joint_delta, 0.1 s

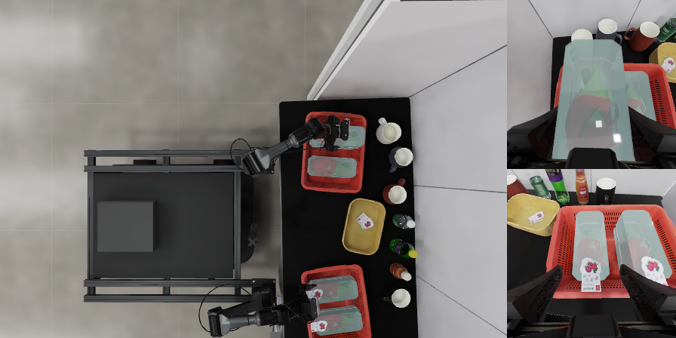R joints 5 40 -32 1 44 0, 209 -279 157, 68 9 -72, 12 -99 -1, 98. L joints 28 73 -67 -20 62 39, 302 397 198, 53 -5 -85, -8 -100 1, 85. Camera -14 244 2011, -2 1 -100, 100 -1 -2

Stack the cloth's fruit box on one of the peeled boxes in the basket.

R500500500500500500501 L502495508489485504490
